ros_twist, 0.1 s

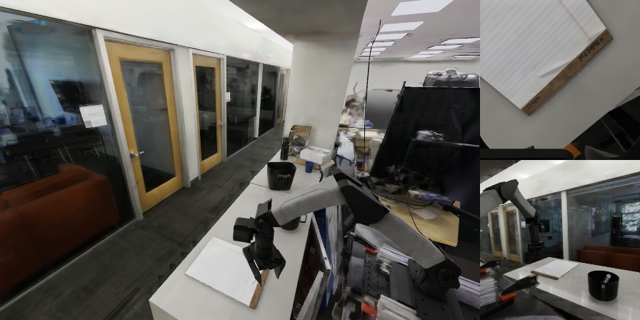R 406 175 113, 2 -13 -99, -57 -82 9, 61. Camera 265 596 728, 49 -78 -39, -84 -54 2

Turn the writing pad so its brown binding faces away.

twist: {linear: {x: 0.040, y: -0.076, z: -0.012}, angular: {x: 0.07, y: -0.03, z: 1.09}}
gripper: {position: 0.062}
